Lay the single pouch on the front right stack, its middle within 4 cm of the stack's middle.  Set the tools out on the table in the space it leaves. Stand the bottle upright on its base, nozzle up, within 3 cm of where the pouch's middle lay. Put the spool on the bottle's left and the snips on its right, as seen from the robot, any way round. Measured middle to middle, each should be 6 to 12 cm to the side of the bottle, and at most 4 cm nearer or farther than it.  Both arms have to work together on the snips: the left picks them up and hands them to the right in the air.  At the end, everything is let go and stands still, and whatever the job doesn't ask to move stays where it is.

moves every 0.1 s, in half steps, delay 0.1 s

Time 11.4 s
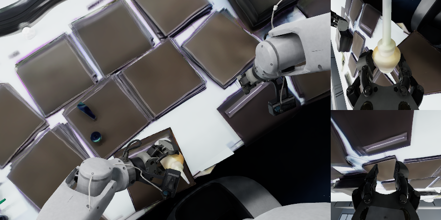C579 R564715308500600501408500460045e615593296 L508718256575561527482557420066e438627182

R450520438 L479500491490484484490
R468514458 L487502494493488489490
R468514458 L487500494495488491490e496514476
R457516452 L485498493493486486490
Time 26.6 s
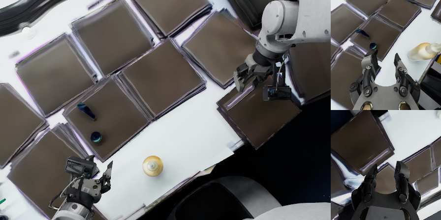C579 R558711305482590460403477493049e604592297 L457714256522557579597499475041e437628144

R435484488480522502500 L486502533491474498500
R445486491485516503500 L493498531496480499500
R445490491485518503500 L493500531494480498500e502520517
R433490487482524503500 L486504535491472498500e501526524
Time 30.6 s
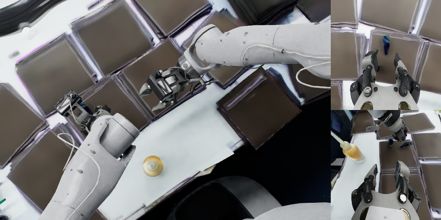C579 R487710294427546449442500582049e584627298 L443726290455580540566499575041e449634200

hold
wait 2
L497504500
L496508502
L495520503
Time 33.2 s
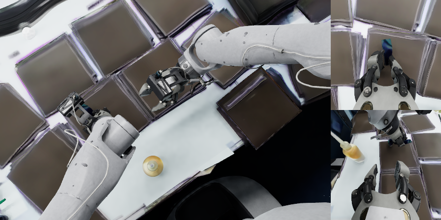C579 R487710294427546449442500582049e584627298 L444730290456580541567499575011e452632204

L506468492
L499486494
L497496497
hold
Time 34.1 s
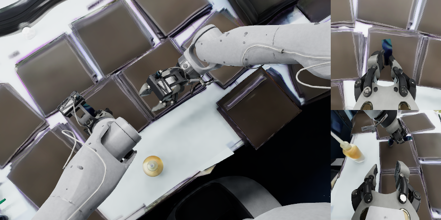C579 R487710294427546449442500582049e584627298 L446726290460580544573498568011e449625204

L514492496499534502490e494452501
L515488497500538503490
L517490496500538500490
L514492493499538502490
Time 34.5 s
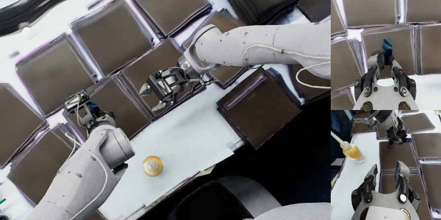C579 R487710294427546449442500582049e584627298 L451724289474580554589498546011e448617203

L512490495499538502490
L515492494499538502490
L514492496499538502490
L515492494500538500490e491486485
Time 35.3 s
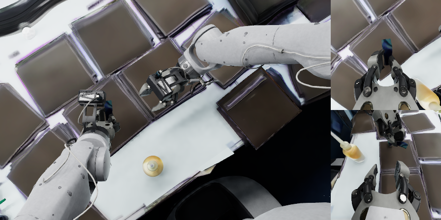C579 R487710294427546449442500582049e584627298 L460721288507580559599498490011e446609199

L511492499502538501490
L514492499502538501490
L516490500500538503490
L516490500500538503490e500506500
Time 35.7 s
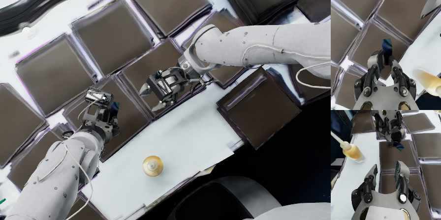C579 R487710294427546449442500582049e584627298 L463720287522580556594498466011e446607200

L516490500500538500490e498510499
L516492500501536498490
L514492501502536501490
L518494500500538500490
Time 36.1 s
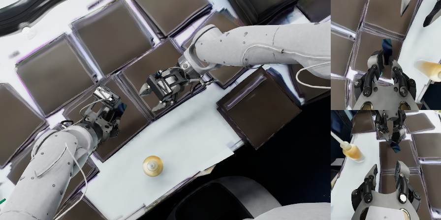C579 R487710294427546449442500582049e584627298 L467717286537580548580499440011e447608201

L517494498500536500490
L511496499499530502490
L510498500500522500490
L510498500500520500490e505516507
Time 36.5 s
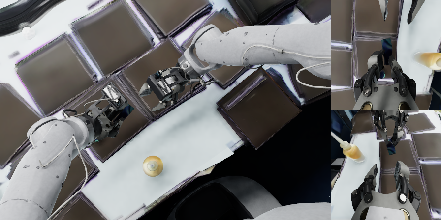C579 R487710294427546449442500582049e584627298 L471715286548580537562499422011e449610205

L513498497500522500490
L513494503501520498490
L509496502500516500490
L509498502500512500490
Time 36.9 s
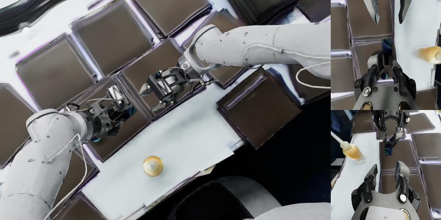C579 R487710294427546449442500582049e584627298 L472715285552580529550498414011e450612206

L507500501500506500490
L504500501
hold
hold
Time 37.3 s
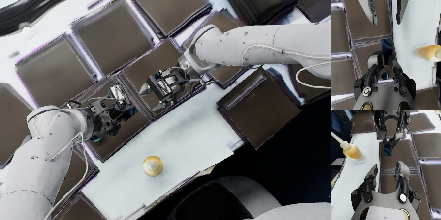C579 R487710294427546449442500582049e583627298 L473715285553580528548498412011e451613207

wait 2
R494500498
R489502494
R477504487
R473504483497498500500
R476502485
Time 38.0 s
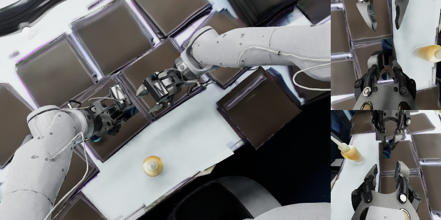C579 R483710292428545448442500581049e581628297 L473715285553580528548498412011e451613207

R480504489
R483504489
R485502487
R488502490
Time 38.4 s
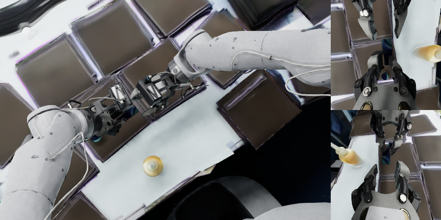C579 R479711290428545448442501581049e578629296 L473715285553580528548498412011e451613207

R488502493500498500500
R488502493
R486502491
R491502492
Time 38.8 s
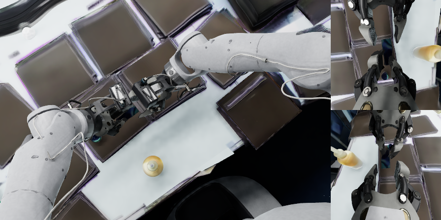C579 R477711289428545447441501581049e576630295 L473715285553580528548498412011e451613207

R495500496500498500460
R500500500500498500460
R500500500500500500463
R501500498500500500481
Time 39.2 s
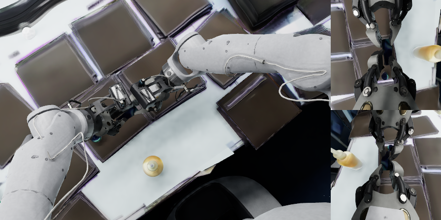C579 R476711288428545447440501580015e575631295 L473715285553580528548499412011e451613207

R502500501500500500486
R502500501500500500486
R502500501500500500486
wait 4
L500500500500500500527
L500500500500500500527
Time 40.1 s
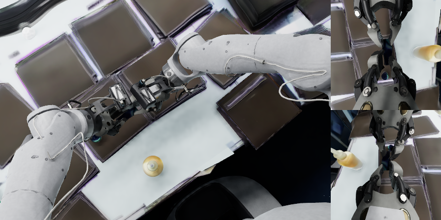C579 R476711288428545447441501580015e575631295 L473715285553580528548498412015e451613207

L500502500500500500521
L498502499500500500505
hold
hold
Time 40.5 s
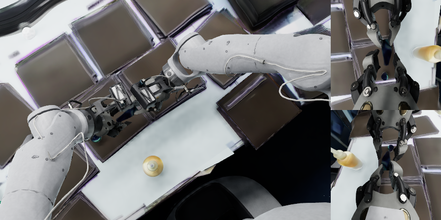C579 R477711288428545447441501580015e576631295 L474715285553580528548498412036e451613207

hold
R512500502 L488500493
R523500503 L477498487
R546502504 L458496473500496500500
R564506501 L447494464500492500500
R546504501 L461496475
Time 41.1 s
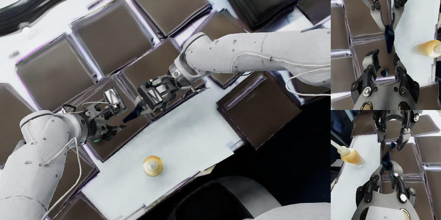C579 R485712288429545446440500580015e581629297 L467714280553580529550498413036e448612204

R543510489 L473500483502490501518
R549514475 L474500484503484500518
R557520472498502499490 L468502479500482500512
R550520468e548504511 L476502482500480500500
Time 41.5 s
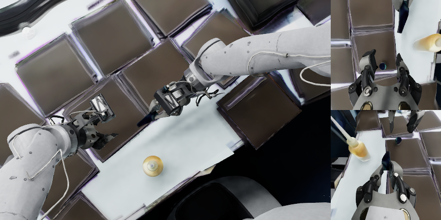C579 R494715284428545447441501581015e588627300 L461714277550580534558499418053e445610198

R549526460e548512508 L482502488501476498500
R548528454497504500490 L483504486501474498500
R548532451 L481504485500474500500
R551534451 L483504483500474500500
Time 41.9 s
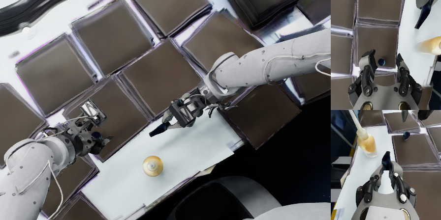C579 R503721276427545449442500582015e596629301 L458715275543579543572499430054e442608192

R544532456 L483504486501476498500
R540538458 L481506485501472498500
R537546458e521538494 L477510484501466498500
R526534472e517530496 L489506485501478498500
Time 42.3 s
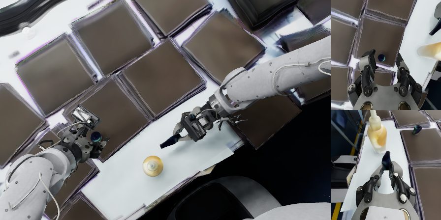C579 R511728268428545448442500581014e599632301 L454717273533578553585500447054e439607186

R514528480 L489510485500478500500e489510470
R507530485 L483514489501468498500
R508532484 L486522486503464497500
R505524488 L489526485501464498500
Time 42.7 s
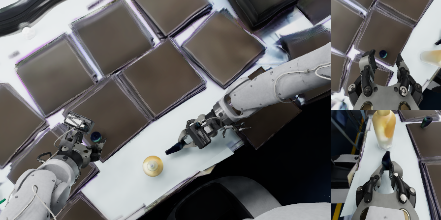C579 R514734265427545448442501582014e601637300 L450719271521577560594501466054e437609181

R502514494 L493524486500466497500
R501508496 L495522488500470497500
R501502496500500500531 L495516491501480498500
R500502497500500500531 L498510493501488498500e496516486
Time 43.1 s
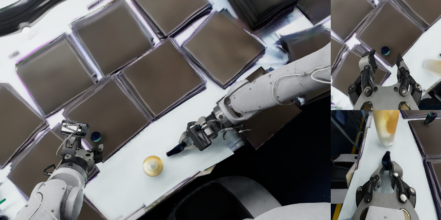C579 R514736265427545449443501582019e600639299 L448724269509577564599500486054e436612178

R500500497500500500525 L497504497501494498500
R500500497500500500507
R503496500
R507492504
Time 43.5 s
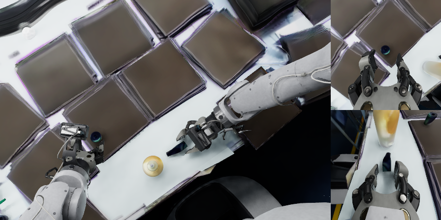C579 R514736264427545448443501582044e600639299 L448724269508576564599499489054e436614177

R515476513
R522464521
R526450529
R529448531
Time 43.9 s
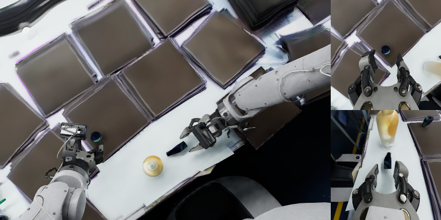C579 R518730267428545448442501582044e605634300 L447724269508576564599499489054e436614177

R523456529e549470504
R518464525e544480500
R511466522
R508470519
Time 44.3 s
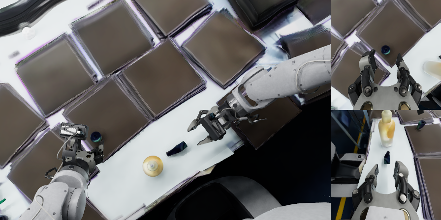C579 R522723271428545448442501582044e612629301 L447724269508576564599499489054e436614177

R507476514
R508484512
R508488509
R506488508
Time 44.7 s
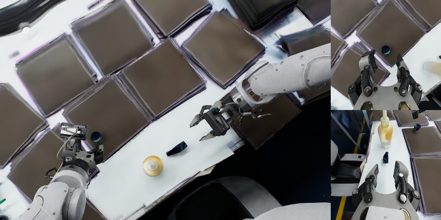C579 R524719273427545448442501582044e616626301 L447724269508576564599499489054e436614177

R505488507
R504488508
R505490507
R503492505
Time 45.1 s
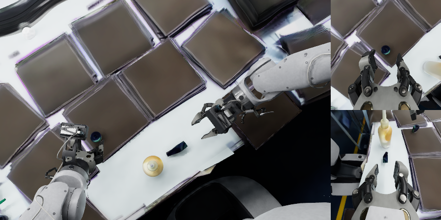C579 R524717274427545448442501582044e617625301 L447724269508576564599499489054e436614177

R502496504
hold
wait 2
L502504501
L502508504
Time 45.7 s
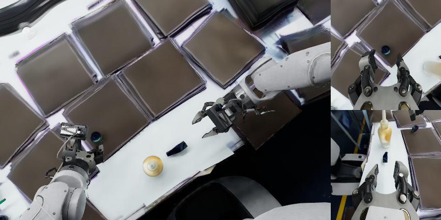C579 R525716275427545448443501582044e617624301 L447724269508576564599499489054e436614178

L502520507
L503528513
L504538514497500500500
L506544518
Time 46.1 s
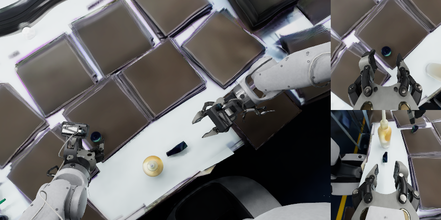C579 R525716275427545448443501582044e618624301 L447729271507577564599500489054e437618181

L506540518
L504536514
L502524510
L505516507
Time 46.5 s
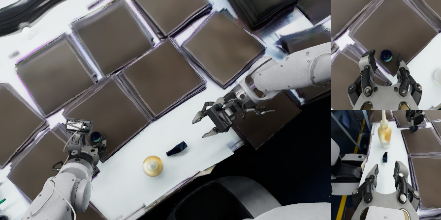C579 R525716275427545448443501582044e618624301 L447736274507577564599500489054e439622185

L505508504500498500460e501512498
L503502503500498500460e499508494
L501500498498500499460
L501502498498500499466
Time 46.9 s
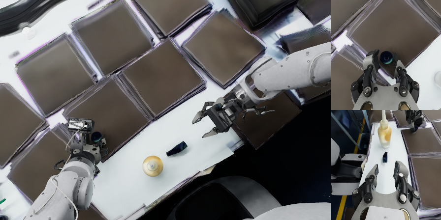C579 R525716275427545448443501582044e618624301 L448737274507577564599499490036e439624185

L500502500500500500466
L500500500499500502466
L500488500
L501476498
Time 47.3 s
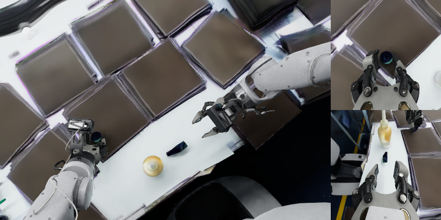C579 R525716275427545448443501582044e618624301 L448736274507577563599500490036e439623185

L499456502
L497442500
L497446503
L497460503e492484475
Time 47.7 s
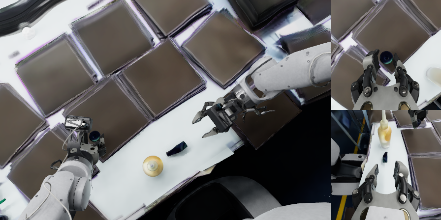C579 R525716275427545448443501582044e618624301 L448727274507577563599500489036e437618182

L500480500e496496483
L499492502
hold
hold
